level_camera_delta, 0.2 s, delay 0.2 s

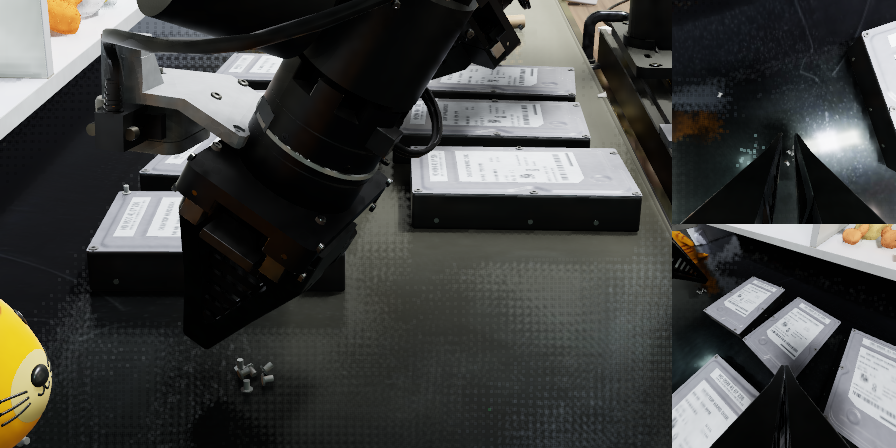R 26 201 801, -69 59 -41, -51 0 86, 0. L -59 238 502, -47 87 16, 34 1 94, 12. Camera 270, 0 36 93, 100 0 0

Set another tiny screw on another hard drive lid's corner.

R500500499500500500500 L485498486501481504499
